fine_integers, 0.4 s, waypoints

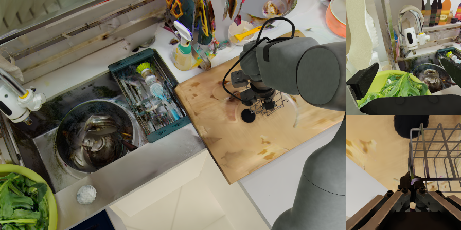R 341 -514 92, -21 -36 -91, 88 -47 -2, 3. L 416 322 319, 92 -27 -29, -28 -96 2, 100. Camera 143 -12 971, 36 -21 -91, -51 -86 0
34078,-51445,9175,24722,14837,-5528,303,41573,32216,31917,23595,-3214,17532,10040

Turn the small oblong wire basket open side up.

34074,-51381,13137,24726,14853,-5517,0,41573,32216,31917,23595,-3214,17532,10040
